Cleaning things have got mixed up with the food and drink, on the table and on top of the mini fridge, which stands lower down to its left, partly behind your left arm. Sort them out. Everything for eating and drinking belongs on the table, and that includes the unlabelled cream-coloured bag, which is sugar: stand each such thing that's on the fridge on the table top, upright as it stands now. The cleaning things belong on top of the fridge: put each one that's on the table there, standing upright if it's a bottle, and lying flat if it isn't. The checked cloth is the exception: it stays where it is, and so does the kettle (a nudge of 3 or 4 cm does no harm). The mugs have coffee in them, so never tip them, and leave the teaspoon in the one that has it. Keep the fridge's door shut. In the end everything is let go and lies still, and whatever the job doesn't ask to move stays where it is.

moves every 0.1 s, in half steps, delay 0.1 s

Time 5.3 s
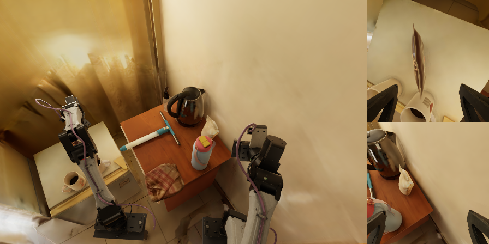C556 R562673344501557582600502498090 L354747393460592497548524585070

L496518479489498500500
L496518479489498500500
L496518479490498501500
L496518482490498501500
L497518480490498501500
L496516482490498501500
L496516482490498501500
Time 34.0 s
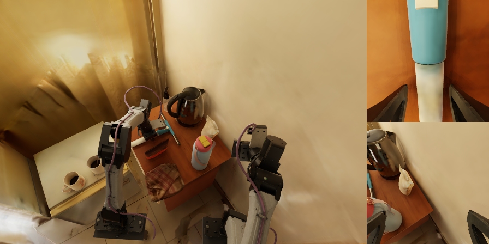C556 R562673344501557582600502498090 L458745388514599507546500411027

L497500497499498501473
L497500497499498501473
L497500497499500501473
L487490504
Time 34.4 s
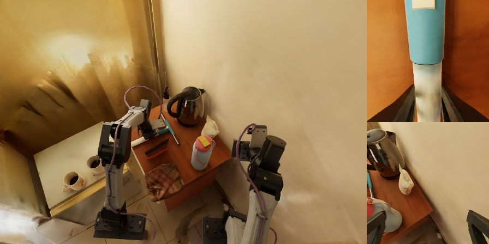C556 R562673344501557582600502498090 L458745388514599507547500411027

L479480510
L460460523
L449444531
L441438537
L443440531
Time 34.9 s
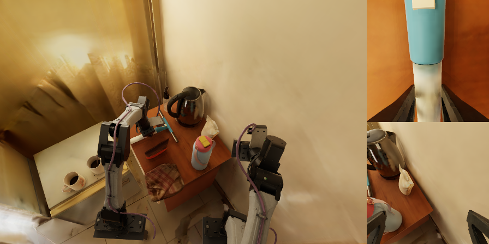C556 R562673344501557582600502498090 L453740393513599507548500412027

L465460513
L482478499
L493488493
L494490497
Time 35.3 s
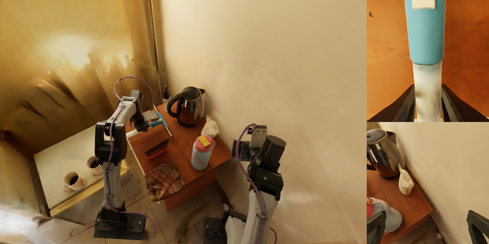C556 R562673344501557582600502498090 L449736394513599506548499412027

L494488503
L494488506
L494488506
L494486506
L494486506
L494488506
L494488506
L494488506
L494486506
L494486506
L497488506
